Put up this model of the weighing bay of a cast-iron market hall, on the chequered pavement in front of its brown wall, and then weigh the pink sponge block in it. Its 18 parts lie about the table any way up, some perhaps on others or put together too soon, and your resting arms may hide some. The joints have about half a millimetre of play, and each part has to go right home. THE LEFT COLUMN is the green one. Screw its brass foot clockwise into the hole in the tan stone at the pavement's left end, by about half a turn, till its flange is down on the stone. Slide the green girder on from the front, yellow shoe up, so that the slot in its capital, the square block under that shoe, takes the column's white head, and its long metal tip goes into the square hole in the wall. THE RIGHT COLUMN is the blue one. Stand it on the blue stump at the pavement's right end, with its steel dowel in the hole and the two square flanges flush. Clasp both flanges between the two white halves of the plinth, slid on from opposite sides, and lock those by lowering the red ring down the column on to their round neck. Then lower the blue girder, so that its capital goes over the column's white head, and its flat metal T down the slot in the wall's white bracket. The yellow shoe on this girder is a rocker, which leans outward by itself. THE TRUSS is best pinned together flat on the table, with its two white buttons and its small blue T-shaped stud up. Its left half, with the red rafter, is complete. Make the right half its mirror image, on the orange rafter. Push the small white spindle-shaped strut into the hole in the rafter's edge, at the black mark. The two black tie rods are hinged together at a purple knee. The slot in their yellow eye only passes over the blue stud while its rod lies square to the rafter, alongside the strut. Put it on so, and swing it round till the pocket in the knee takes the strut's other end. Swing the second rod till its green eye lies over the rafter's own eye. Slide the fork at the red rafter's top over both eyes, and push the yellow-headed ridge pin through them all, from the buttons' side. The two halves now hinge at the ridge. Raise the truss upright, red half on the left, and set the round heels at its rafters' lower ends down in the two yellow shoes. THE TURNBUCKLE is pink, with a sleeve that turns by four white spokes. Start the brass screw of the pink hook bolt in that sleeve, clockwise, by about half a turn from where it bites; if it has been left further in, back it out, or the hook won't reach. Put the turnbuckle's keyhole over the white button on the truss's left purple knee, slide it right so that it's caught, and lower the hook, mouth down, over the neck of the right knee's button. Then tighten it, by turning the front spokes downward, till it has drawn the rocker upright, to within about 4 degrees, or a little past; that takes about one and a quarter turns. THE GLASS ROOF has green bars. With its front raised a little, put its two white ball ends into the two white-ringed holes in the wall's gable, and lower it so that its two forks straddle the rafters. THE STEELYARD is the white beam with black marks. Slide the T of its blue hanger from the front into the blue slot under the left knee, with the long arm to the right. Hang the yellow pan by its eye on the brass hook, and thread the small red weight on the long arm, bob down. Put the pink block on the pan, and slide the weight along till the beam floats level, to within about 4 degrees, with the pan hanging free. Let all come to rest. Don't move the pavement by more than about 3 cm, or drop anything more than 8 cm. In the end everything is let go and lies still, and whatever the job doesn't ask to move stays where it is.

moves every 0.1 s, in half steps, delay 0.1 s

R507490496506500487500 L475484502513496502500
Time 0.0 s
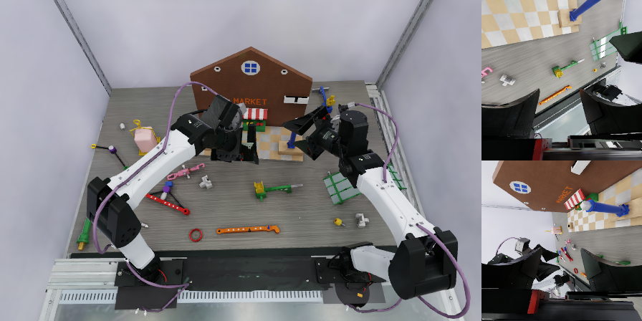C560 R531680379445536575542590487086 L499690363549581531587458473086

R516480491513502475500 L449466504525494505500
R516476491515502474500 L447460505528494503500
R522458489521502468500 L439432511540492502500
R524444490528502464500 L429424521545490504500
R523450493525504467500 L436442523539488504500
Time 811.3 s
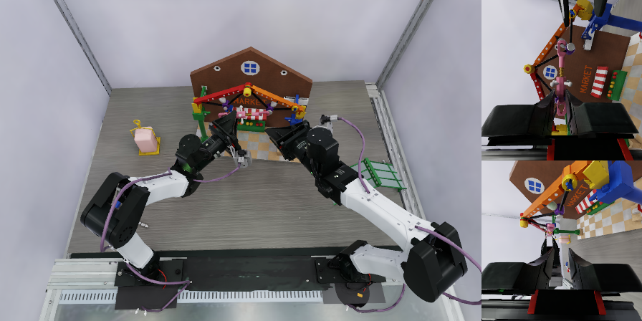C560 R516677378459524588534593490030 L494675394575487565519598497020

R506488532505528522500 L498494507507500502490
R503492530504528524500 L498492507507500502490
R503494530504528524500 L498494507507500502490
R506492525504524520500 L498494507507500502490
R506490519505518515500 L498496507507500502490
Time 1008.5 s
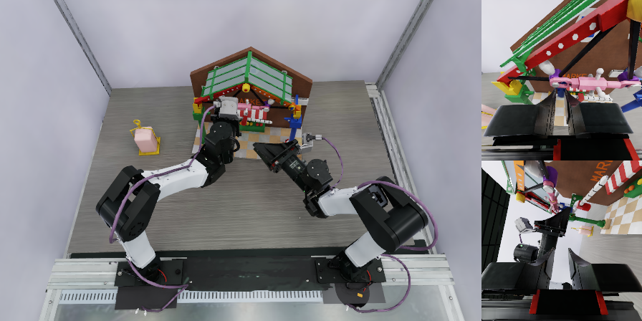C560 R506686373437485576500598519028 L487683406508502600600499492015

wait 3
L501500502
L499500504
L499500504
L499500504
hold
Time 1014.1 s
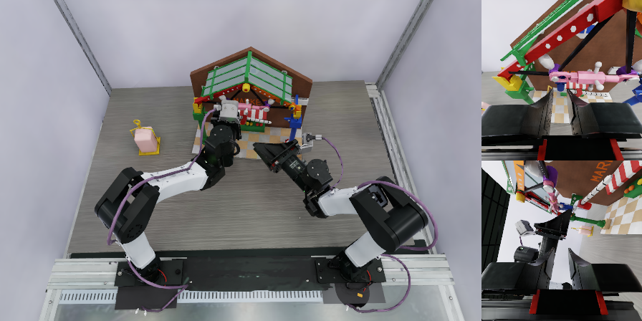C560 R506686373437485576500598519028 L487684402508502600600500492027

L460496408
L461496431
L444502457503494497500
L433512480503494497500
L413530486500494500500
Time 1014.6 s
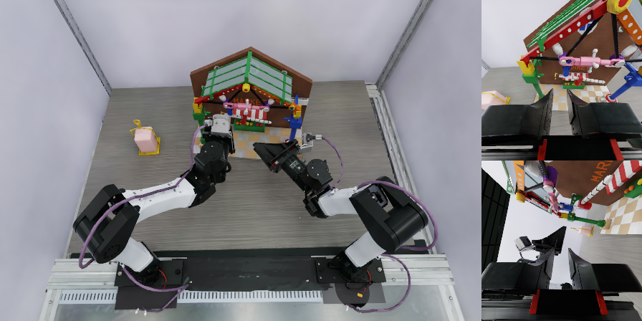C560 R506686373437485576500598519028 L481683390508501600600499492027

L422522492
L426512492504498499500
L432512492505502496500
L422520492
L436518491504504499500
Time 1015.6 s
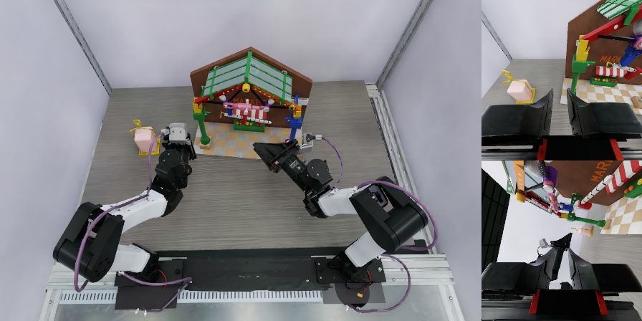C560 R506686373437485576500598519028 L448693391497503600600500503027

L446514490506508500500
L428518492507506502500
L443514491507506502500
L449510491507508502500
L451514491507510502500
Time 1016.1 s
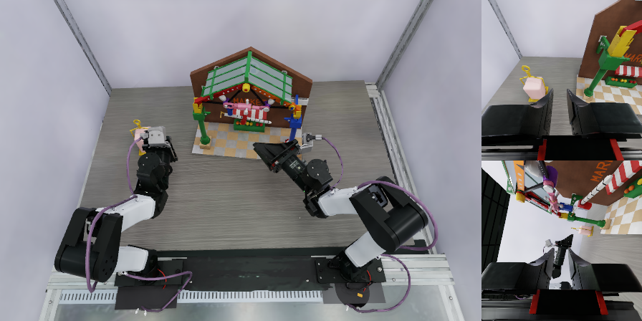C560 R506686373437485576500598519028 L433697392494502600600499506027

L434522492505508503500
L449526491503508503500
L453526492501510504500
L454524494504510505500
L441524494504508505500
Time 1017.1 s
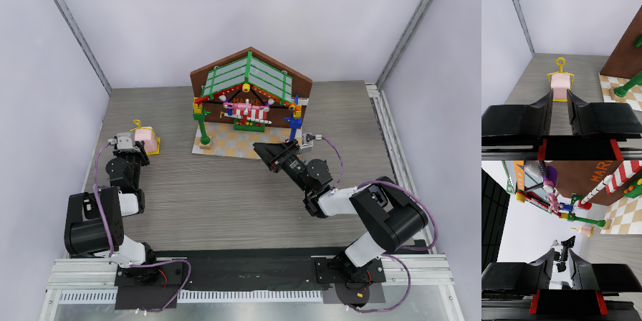C560 R506686373437485576500598519028 L408706394492503600600499508027

L501478523510506505500
L504478520508504506500
L504486520506504504500
L504492518503504503500
L506494517
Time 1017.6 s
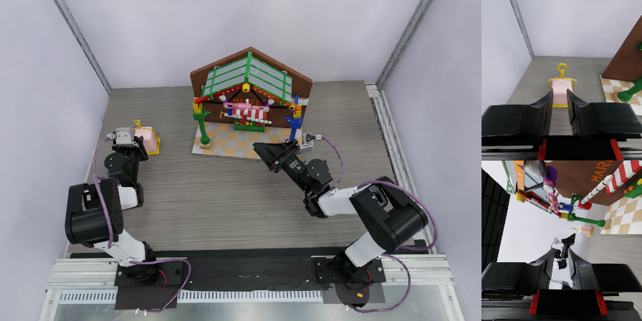C560 R506686373437485576500598519028 L407705398493501600600499507027

L507496517
L508498512
L509500508
L509500503
L511500501
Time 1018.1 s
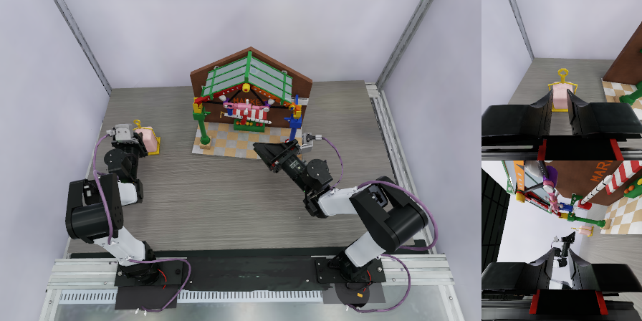C560 R506686373437485576500598519028 L406705401493500600600499507027

L510500499
L510500499
L510500499
L510500499
L510500499
L510500499
L510500499
L508500499
L506500498
L506500498
L506500498
L506500498
L506500498
L506500498
L504500499
hold
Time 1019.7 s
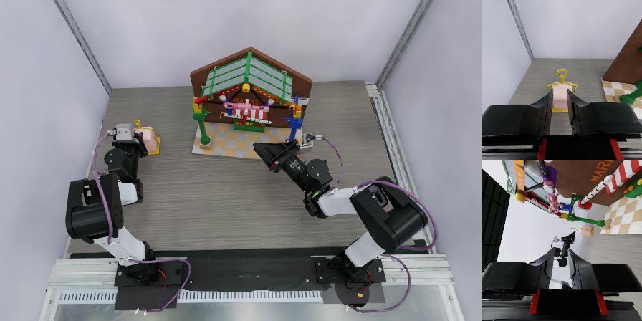C560 R506686373437485576500598519028 L407704401494500600600500506027

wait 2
L501500510
L503500522
L502500531
L498500534
L493500525
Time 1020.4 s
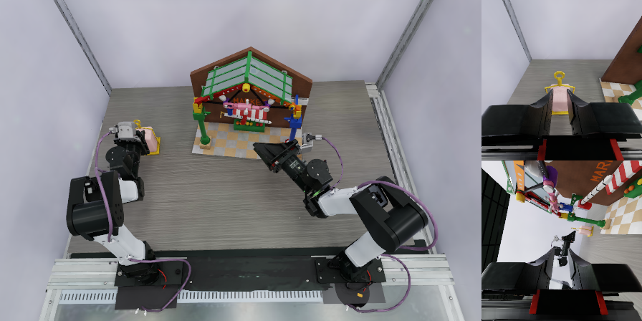C560 R506686373437485576500598519028 L408704404496500600600501504027

L494502521
L494502521
L494506521
L492506521
L492508521
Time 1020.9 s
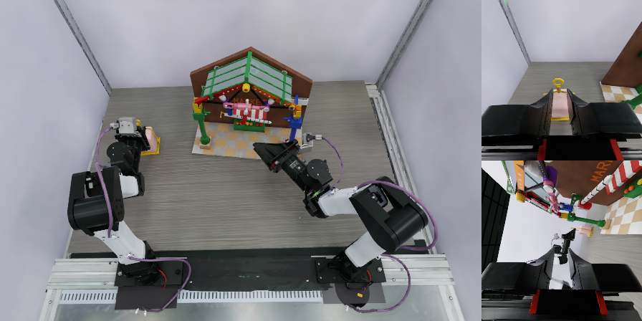C560 R506686373437485576500598519028 L408703408497498600600501503027

L493508517
L494510513
L492510507
L492510507
L492508507
L491508505
L491508505
L489508506
L489508506
L491508505
L491508505
L491508505
L489508506
L489506506
L491506505
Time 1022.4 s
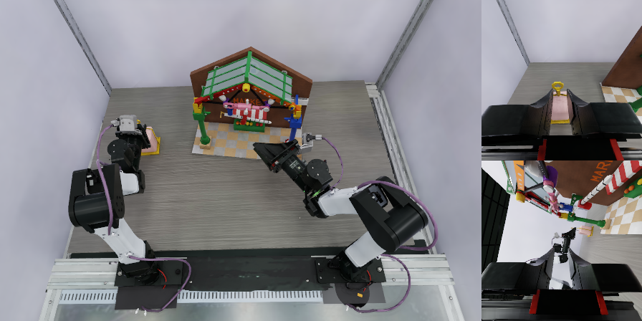C560 R506686373437485576500598519028 L408704410497499600600501503027

L492506502
L492504502
L492504502
L493504504
L493504504
L493504504
L492504502
L494506502
L494506502
L492506502
L492504502
L494504502
L494506502
L494506502
L494504502
L494504502
L494506502
L492506502
L494506502
L492504502
L490504501499496498500
L492504501
L492504501
L492504501
L492504501
L492506501
L492504501
L494504502
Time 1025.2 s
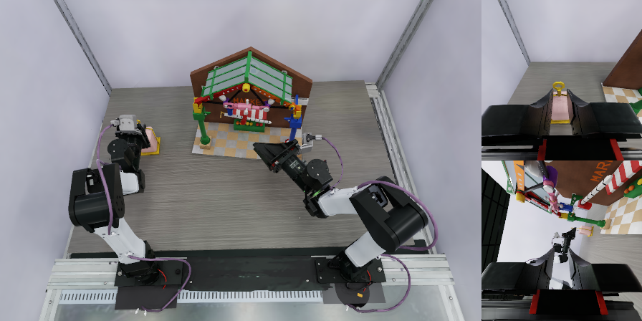C560 R506686373437485576500598519028 L408704410496499600600501504027

L496502501
L496502501
L496502501
L496502501
hold
hold
L498502501
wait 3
L498502501
L496502501
L496502501
hold
hold
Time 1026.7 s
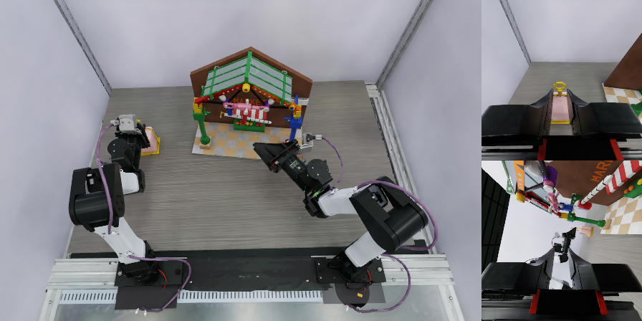C560 R506686373437485576500598519028 L407704410495499600600501505027

hold
L498502501500500500473
L498502501500500500473
L500504500498500501484
L501508497497500499492
L501508497497500499492
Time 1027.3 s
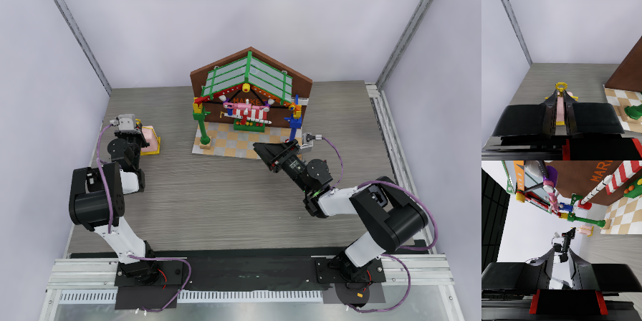C560 R506686373437485576500598519028 L407703410494498600600501506008

L501508497497502499492
L504508499
L504508499
L501508497
L501508497
L501508497
L501508497
L501508497
L501508497
L501508497
L502492493
L503476489
L512460479
L522446470
L545444456503504501492
L564452446504506501492
L569470448504506501492
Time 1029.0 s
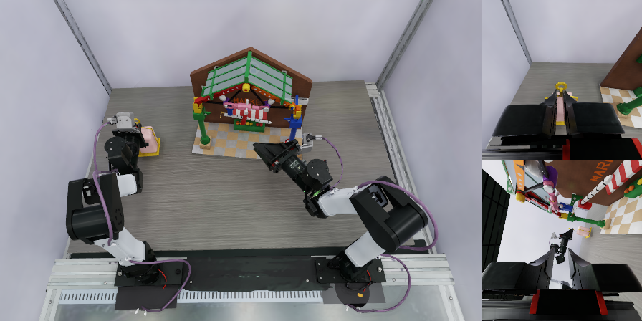C560 R506686373437485576500598519028 L409699406496501600600500504008

L569476448504506501492
L565474448506502500492
L557470450507500502492
L564464450509500501492
L562464453511500501492
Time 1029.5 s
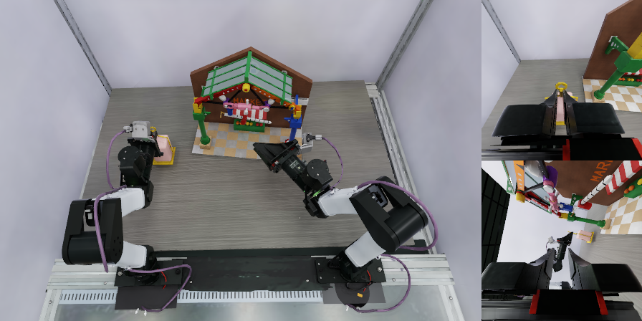C560 R506686373437485576500598519028 L425697397503502600600500497008

L554474458508498499492
L557478461506500500492
L560478464506498500492
L553480470506498500492
L559480468508498499492
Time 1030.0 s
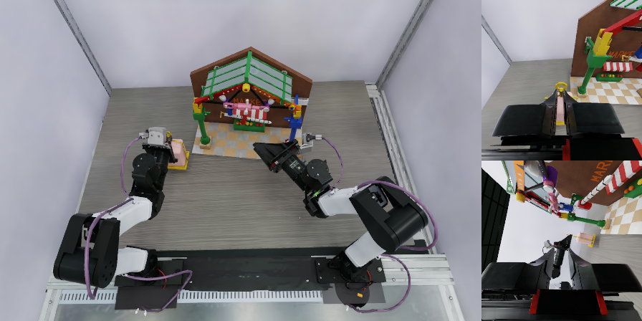C560 R506686373437485576500598519028 L439695390509501600600500491008

L556480471508496499492
L546480473508494499492
L555476474508498499492
L555476476508496499492
L543476482508494499492
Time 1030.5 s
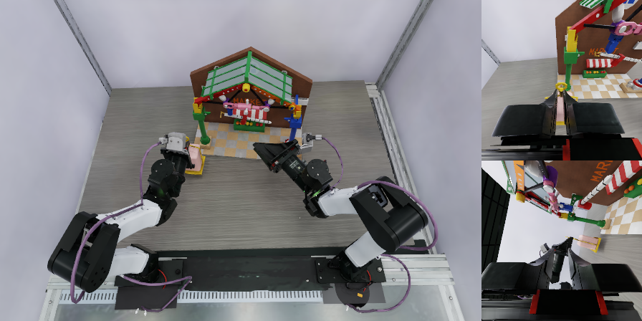C560 R506686373437485576500598519028 L453695385513501599599500487008

L551476490510496499492
L549470501510494499492
L557462513513494496492
L563452520515494495492
L555448527517492493492
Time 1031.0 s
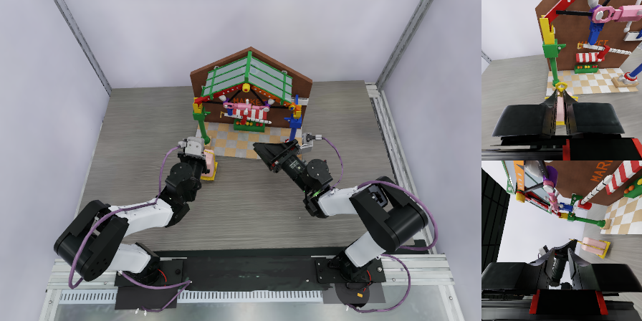C560 R506686373437485576500598519028 L465699383515505599599503484008

L549452528517492493492
L543452528517492493492
L539454530515494493492
L531454532515494493492
L526452534515496493492
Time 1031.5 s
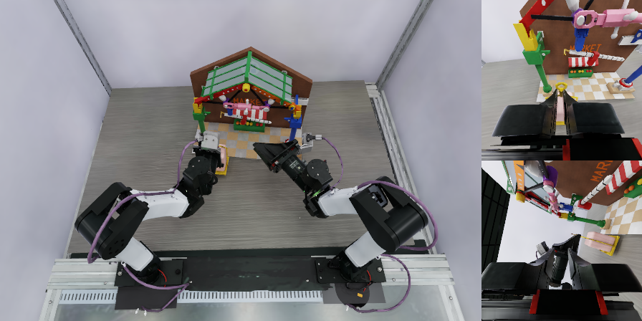C560 R506686373437485576500598519028 L475699389514504599599503486008

L519454532515496493492
L514458531513496496492
L509456522513498496492
L505456522513498496492
L501458523513498496492
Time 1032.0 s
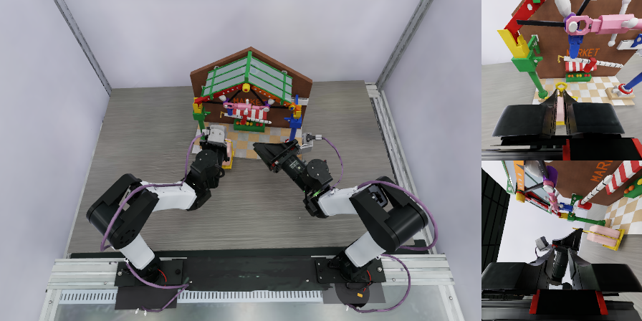C560 R506686373437485576500598519028 L479699393513503599599502487008

L500458525513498496492
L504460526513498496492
L505458523513500496492
L505456523513500496492
L504456520513500496492
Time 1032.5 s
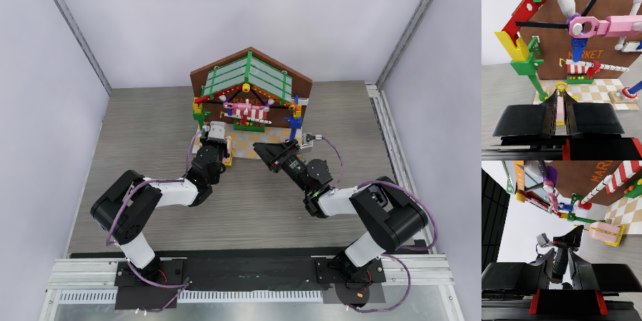C560 R506686373437485576500598519028 L478699397512503599599502488008

L505456515513500496492
L505458509513500496492
L504458507513500496492
L504458507513500496492
L504458507513500496492
L504458507513500496492
L504458505513500496492
L504456505513500496492
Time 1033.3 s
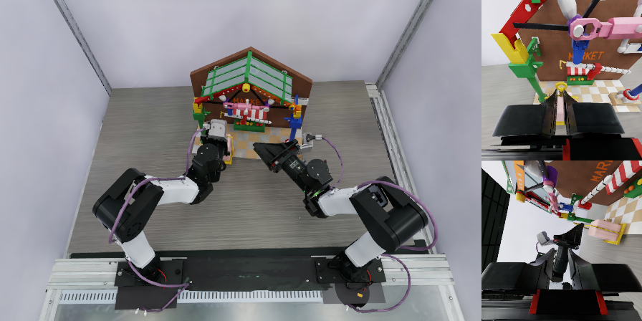C560 R506686373437485576500598519028 L478699398512503599599502488008

L502460506511500496492
L501464504510500497492
L501466504509500495492
L501468504509500495492
L501468504509500495492
L501468504510500497492
L501468504510500497492
L501468504509500495492
L501468504509500495492
L501468504509500495492
L501468504509500495492
L501468504509500495492
L501470502509500495492
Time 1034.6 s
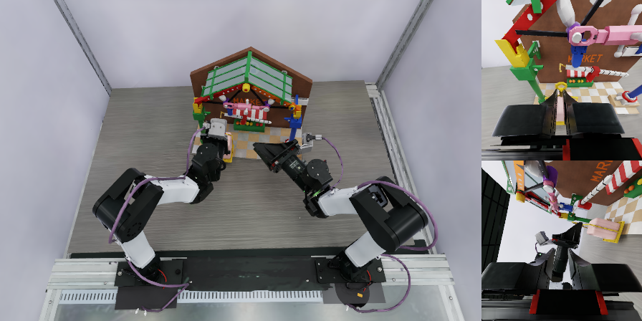C560 R506686373437485576500598519028 L479697399512501599599502488008

L500476500508500498492
L500482500
L499486498
L499488498
L499490498
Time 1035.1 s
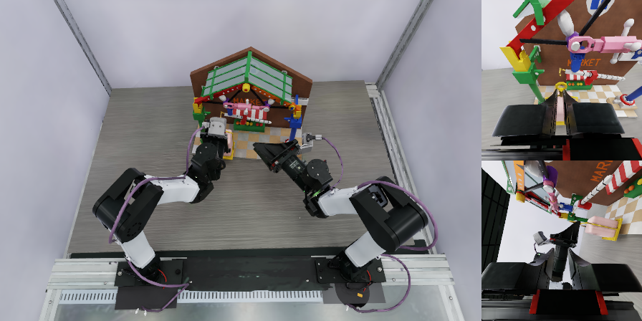C560 R506686373437485576500598519028 L479695399512498599599501488008

L499490498
L499490498
L499490498
L499490498
L499490498
L499490498
L499492498
L499492498
L499494498
L500496500
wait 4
L501496502
L499496504
L501494508
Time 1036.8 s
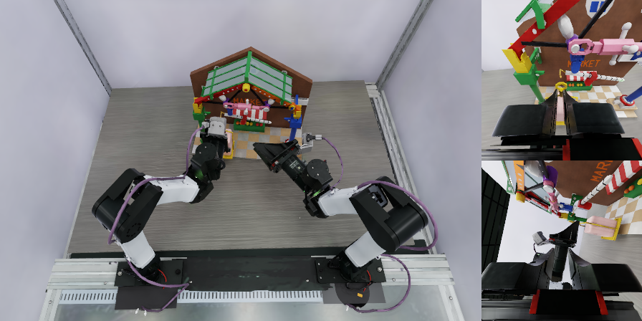C560 R506686373437485576500598519028 L479694399512497599599501488008

L499498511
L499500511
L499506511
L501510510
L502512512
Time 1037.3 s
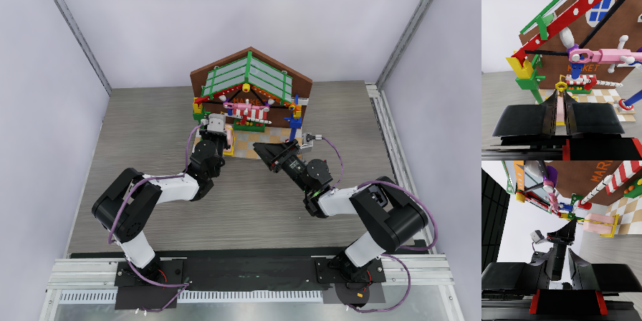C560 R506686373437485576500598519028 L479691401512495599599500488008

L501518508
L500522506495502504492
L501528504493502504492
L501528502493502504492
L501528502493500504492
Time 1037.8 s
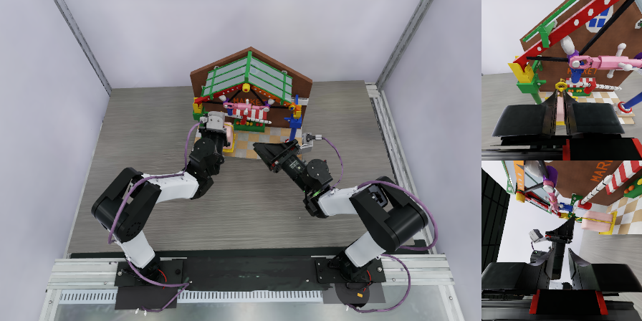C560 R506686373437485576500598519028 L479689402512493599599499488008

L501528502493500504492
L501528502493500504492
L501530502493500504492
L501528502493500504492
L501528502493500504492
L501528502493500504492
L501528502493500504492
L501528502493500504492
L501528502493500504492
L501528502493500504492
L501524502493500504492
L500516500
L500508500
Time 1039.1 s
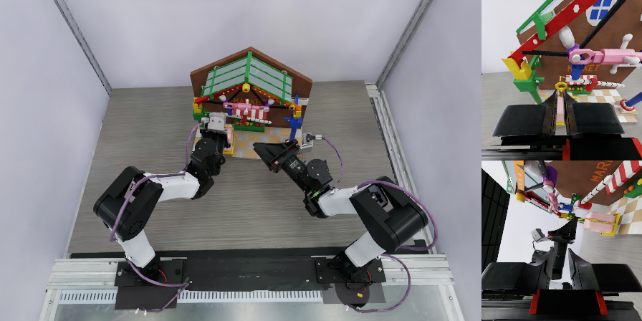C560 R506686373437485576500598519028 L479692402512496599599501488008

hold
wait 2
L499500503
L499500504
L500500506501500502492
L502500508
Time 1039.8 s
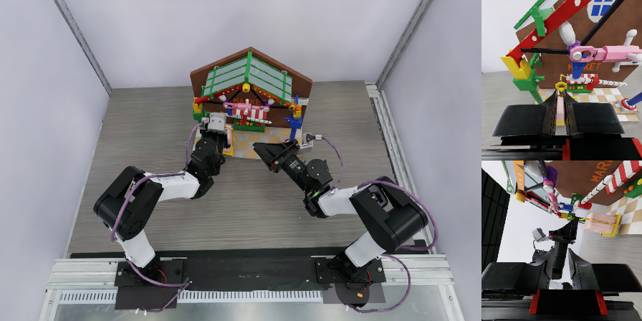C560 R506686373437485576500598519028 L479693403512497599599501488008

L503498510503498501492
L503494510
L501490510
L499486509505498503492
L497486509505498503492
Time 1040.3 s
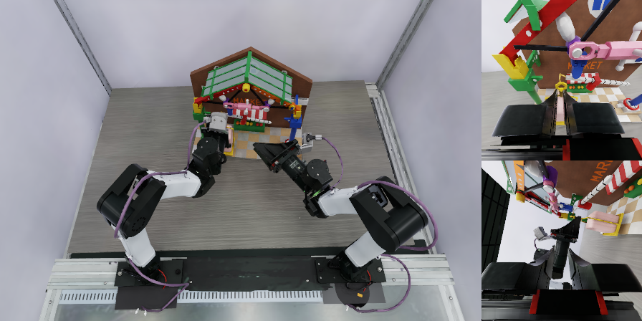C560 R506686373437485576500598519028 L480694404512498599599502488008

L499490509
L499492509
L501492508
L499492509
L499492511
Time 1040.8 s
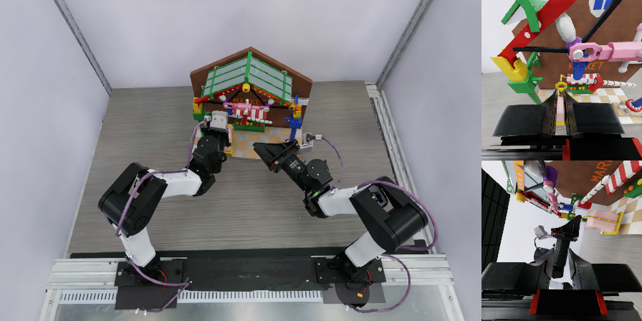C560 R506686373437485576500598519028 L479695405512498599599503488008

L499492511
L499492511
L497492509
L497490509506498498492
L495492510506498498492
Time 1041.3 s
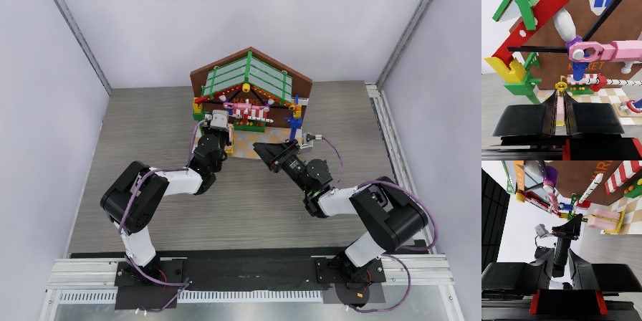C560 R506686373437485576500598519028 L480695406512498599599503488008

L497490509506498498492
L498488507
L497486505
L497486505
L499486503
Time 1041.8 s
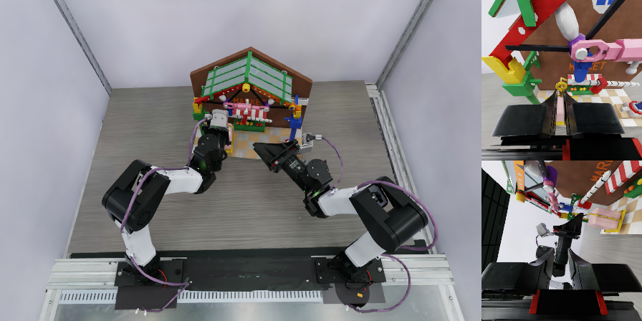C560 R506686373437485576500598519028 L479696407512498599599503488008

L499488503
L501488502
L501488502
L501488502
L501488502
L501488502
L499488503
L500490500
L500494500
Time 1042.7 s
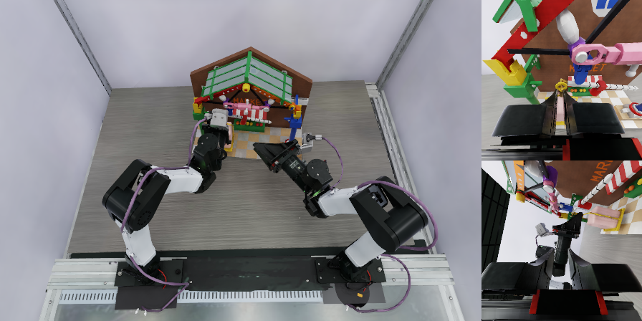C560 R506686373437485576500598519028 L479695408511497599599503489008

L498496501
L500496500
L499496498
L497496499
L497496499
L500496500
L497496499
L497496499
L499496498
L497496499
L497496499
L497496499
L499496498
L499496498
L499496498
L499496498
L500496500
L500496500
hold
L500496500
L500496500
L500496500
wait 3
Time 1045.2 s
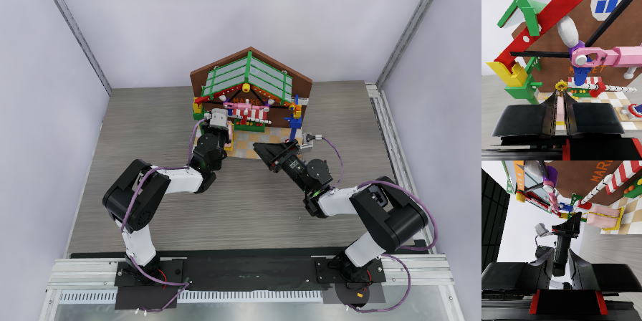C560 R506686373437485576500598519028 L479694408511495599599503489008

hold
L499504498
L501506497
L501508497497502499492
L502510499
L502512499497502497492
L501514497
L501516497
L504518499
L504518499
L506520498
L505518496
L505516496
L507516496
L509518495
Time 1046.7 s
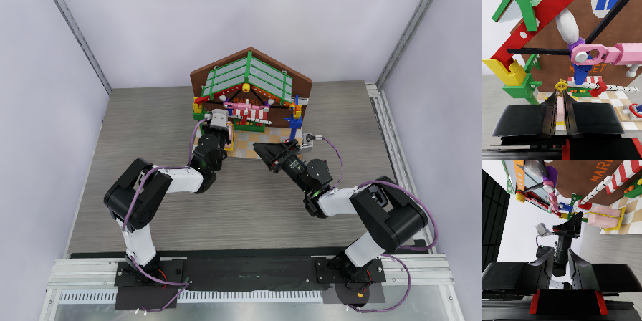C560 R506686373437485576500598519028 L480695408511496599599503489008

L509520495
L510520497
L509518495
L509518495
L509516495
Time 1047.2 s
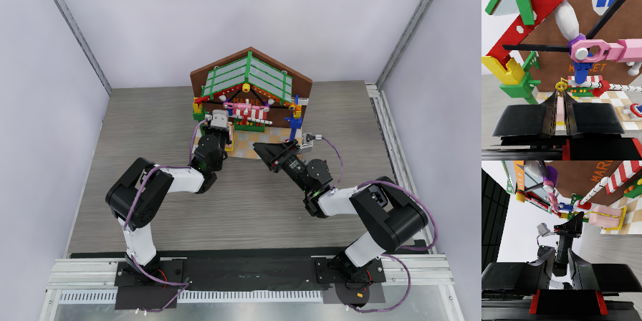C560 R506686373437485576500598519028 L480696409511495599599503489008

L509516495
L509516495
L509516495
L509516495
L508516493
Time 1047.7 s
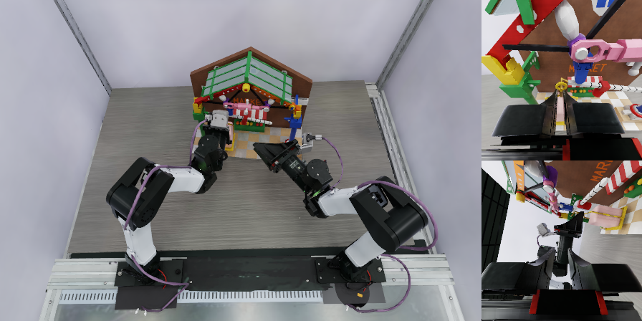C560 R506686373437485576500598519028 L480696409511495599599502489008

L506514494
L504510494
L503508497
L503508497
L503508497
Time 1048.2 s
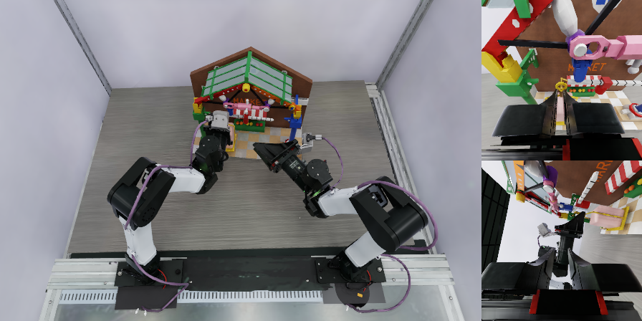C560 R506686373437485576500598519028 L480697408511496599599502489008

L503508497
L503508497
L503508497
L501506497
L499506498
L499506498
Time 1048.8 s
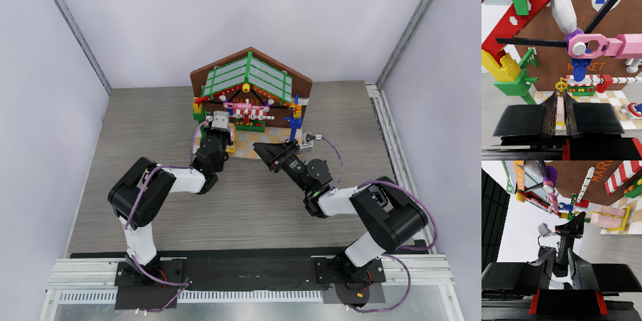C560 R506686373437485576500598519028 L481697408512496599599501488008

L499506498
L499506498
L499506498
L499504498
L499504498
L499506498
L499506498
L499504498
L499504498
L499504498
L499504498
L499504498
L499504498
L499504498
L499504498
L499504498
L499504498
L497504499
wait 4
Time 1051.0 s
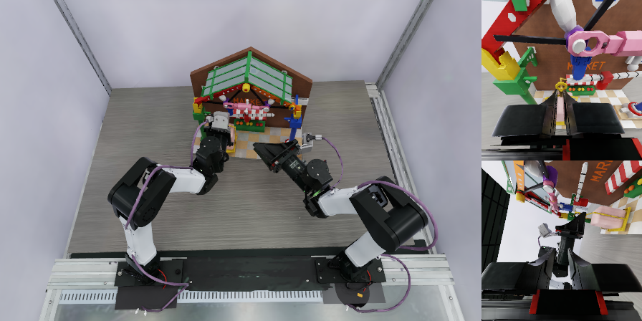C560 R506686373437485576500598519028 L481698408512496599599501488008

hold
L498500501500500500522
L498500501500500500522
L498500501500500500520
hold
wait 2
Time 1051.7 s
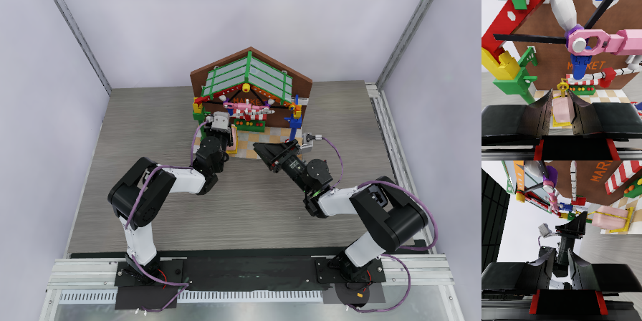C560 R506686373437485576500598519028 L481698408512496599599501488029

hold
hold
hold
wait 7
R500500500500500500506 L501498489
R500500500500500500506 L499498477
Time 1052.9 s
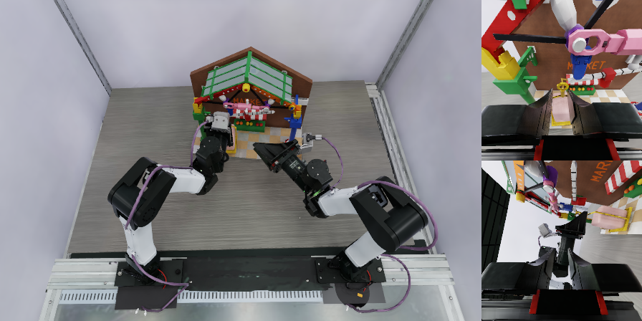C560 R506686373437485576500598519029 L481698408512497599599501488029

L496496468
L497488463
L489486453
L481486447
R497502505505510488500 L462480441
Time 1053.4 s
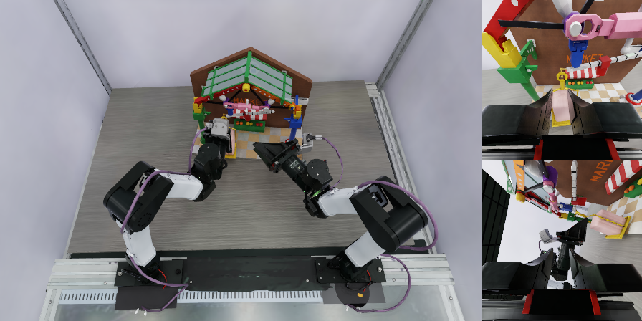C560 R506686373437485576500598519034 L480701401514499599599503486029

R494502508510518478500 L449466439508500493500
R494504513513526469500 L432458451508510493500
R492496515516530463500 L423454464510518493500
R497490518514528470500 L440460484508518493500
R500492521513528469500 L445472486506526498500
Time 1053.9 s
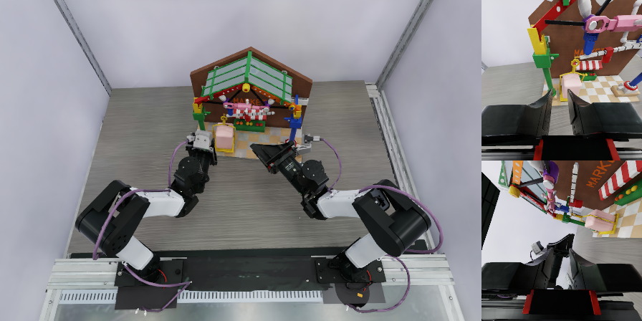C560 R504688373441489580514596523034 L467697391516497599599502484029

R503498522512530465500 L452486482501536502500
R502500520509526470500 L460496481499534503500
R502496518510526467500 L452488480499536503500
R504496518510526465500 L461488477499544503500
R503494516509524470500 L467498477497540503500
